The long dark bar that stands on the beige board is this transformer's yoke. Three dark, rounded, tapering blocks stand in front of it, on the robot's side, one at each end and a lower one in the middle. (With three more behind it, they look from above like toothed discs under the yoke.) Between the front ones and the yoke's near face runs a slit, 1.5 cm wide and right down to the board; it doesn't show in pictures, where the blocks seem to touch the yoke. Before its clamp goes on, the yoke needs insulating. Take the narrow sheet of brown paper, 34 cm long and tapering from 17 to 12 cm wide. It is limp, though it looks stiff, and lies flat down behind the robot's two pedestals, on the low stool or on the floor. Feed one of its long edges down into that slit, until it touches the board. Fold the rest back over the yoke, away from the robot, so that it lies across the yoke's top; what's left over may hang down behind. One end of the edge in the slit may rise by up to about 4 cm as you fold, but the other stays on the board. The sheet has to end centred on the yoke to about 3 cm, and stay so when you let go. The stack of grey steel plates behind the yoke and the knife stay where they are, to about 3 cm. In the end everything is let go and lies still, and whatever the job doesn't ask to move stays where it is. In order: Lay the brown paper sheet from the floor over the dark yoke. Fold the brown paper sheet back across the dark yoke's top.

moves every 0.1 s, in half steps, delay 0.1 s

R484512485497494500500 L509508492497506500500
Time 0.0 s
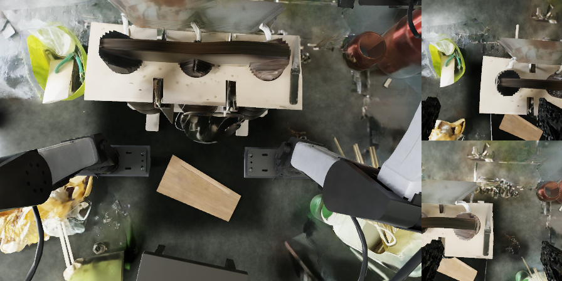C585 R565599319503587549600498499094 L428600323503587549600497499094

R470524471492488501500 L519516488494512500500
R453534453489482501492 L531522480493520502492
R443532441490476499492 L539522474493524502492
R438534431489474498495 L545518468495526503495
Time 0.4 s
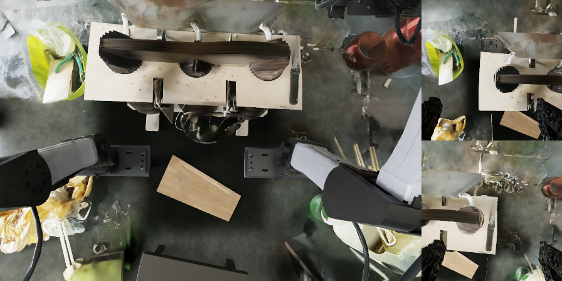C585 R561604316499590544600499504089 L430604322505590544600497494088

R454524443491480498500 L534508471499522501500
R455528442489480498495 L535508470497522503495
R454534440487480497495 L535512467496524502495
R445544430483478495500 L544518462493528502500
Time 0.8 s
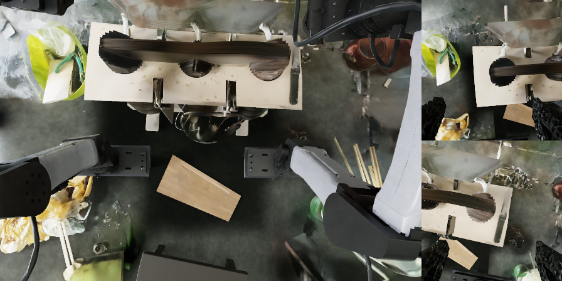C585 R551609308493592539598499519082 L436608319509591540598498483082

R462532440486484495500 L535512467496522502500
R465532440486488495494 L535512464496522502495
R464536438486488495494 L536514462493522502495
R452544428484482494500 L540518461492526503500
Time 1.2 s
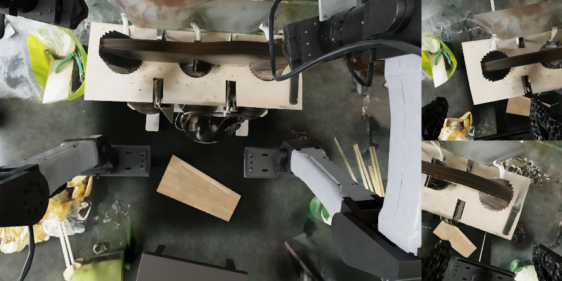C585 R543614302490594533595499530078 L440611316511593536596499474078

R470532441487490494500 L531514466493520502500
R472532441487492494494 L529516461493520505494
R471536439485492492494 L530518457493522505494
R459544429484486491500 L535522454492528506500
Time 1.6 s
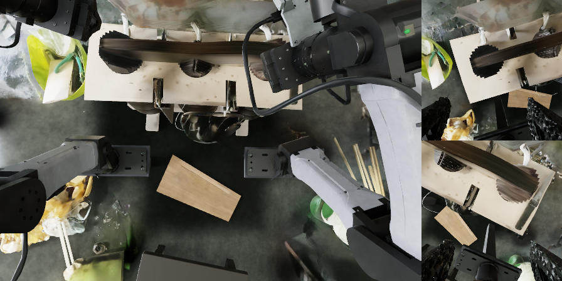C585 R535619294489596526591499541072 L445615313514594531593499463073

R475532443488492492500 L526514462493522505500
R481532443488494492494 L523516462493522505493
R481534440490494491494 L527520457492524506493
R471542427488488489500 L532526451491528508500
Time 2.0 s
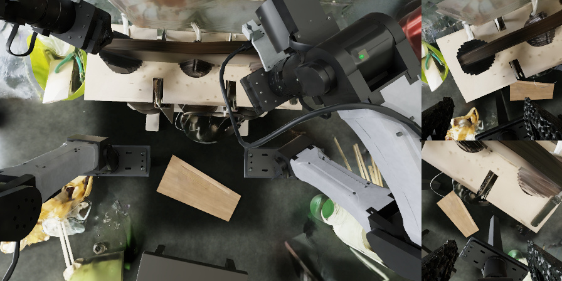C585 R527625285489598519586500551067 L450618309515595526588499453066

R482530444491494492500 L523518459493522507500
R490530445494498492493 L520520456493524507494
R489530443494496492493 L521524452493528507494
R486536431494490492500 L524530446492532509500
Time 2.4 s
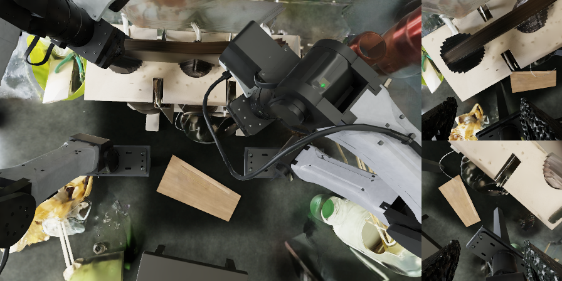C585 R522631275491599512580500560061 L455623304515597519581499442061

R487536430494490492493 L525532445491534510493
R491536428495492493493 L524534443491536510493
R496532438497494495500 L520530448492532509500
R499530438497496495493 L515532447494532510493
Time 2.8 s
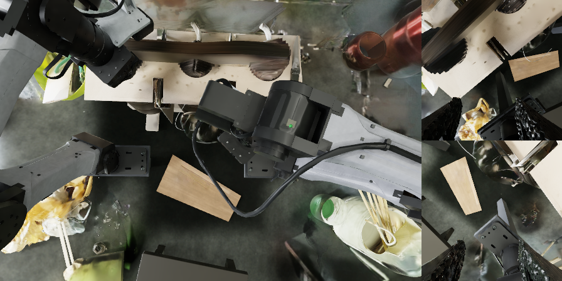C585 R518638261495600506569499572053 L461631295512599509568498427053

R499532435498496496493 L517532445496534510493
R501530439498496496500 L517530451496532510500
R502534438497498495494 L517532451496534510494
R502536435497498495494 L517536451496534510494
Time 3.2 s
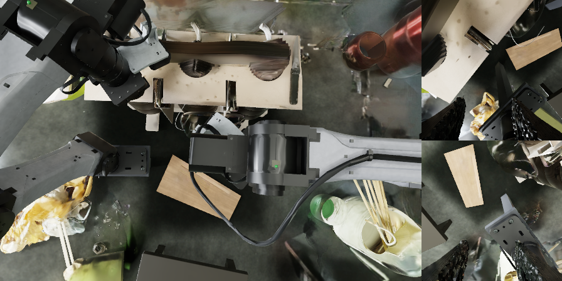C585 R516643250496600504563499578043 L464637287508600503554499416043

R504534442498498493500 L514534454498530509500
R506540442497500492500 L513536450499532507500
R509546439495500493500 L515542447500534506500
R511544446497500495500 L513536452500530506500
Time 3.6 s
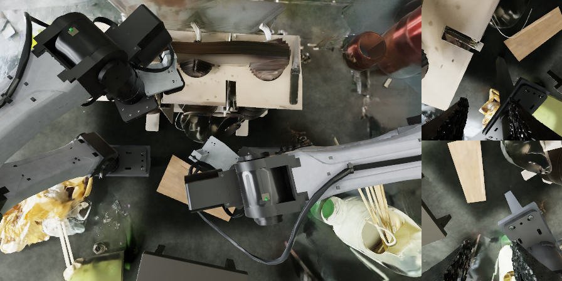C585 R516649240498600504557498582041 L467644279503600500536499407041

R514548448497500495495 L514540451500528503495
R514552448496502496495 L517544451501528501495
R518550452497502495500 L514544451501526501500
R520554453496502496500 L515546449503526500500
